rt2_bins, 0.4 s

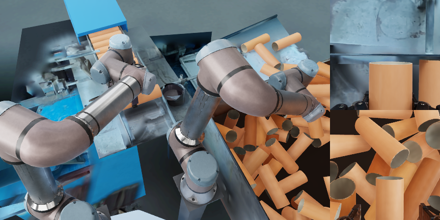R 142 -688 241, -4 17 -98, 11 98 17, 87. L 406 -97 344, -18 0 -98, 98 0 -18, 56. Camera -317 56 1390, 50 -21 -84, -39 -92 0

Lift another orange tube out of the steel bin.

0 128 128 128 128 128 128 0 128 128 128 128 128 128 206
